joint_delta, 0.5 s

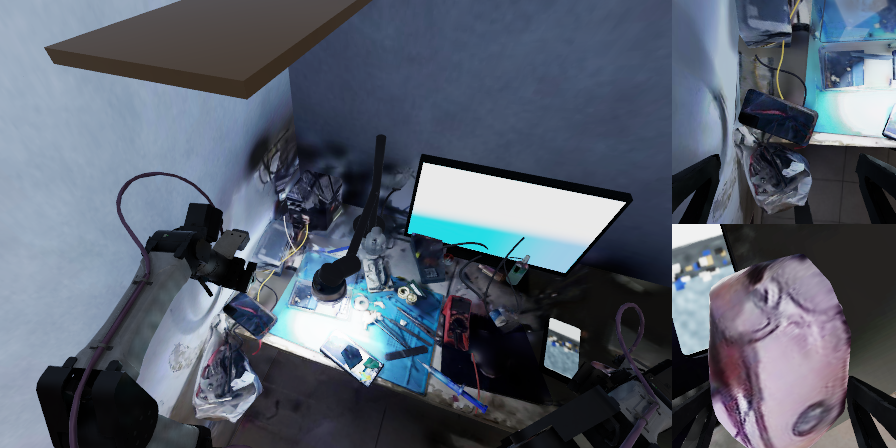R joints -66 70 36 -28 -9 -18, 136 -553 100, 32 -36 -87, -72 -69 2, 81. L joints -4 86 83 -63 5 11, 343 275 240, 39 -11 -91, -26 -96 0, 90. Camera -95 20 879, 69 2 -72, 2 -100 -1

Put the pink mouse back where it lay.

R914404407477609736478 L500500500500500500501
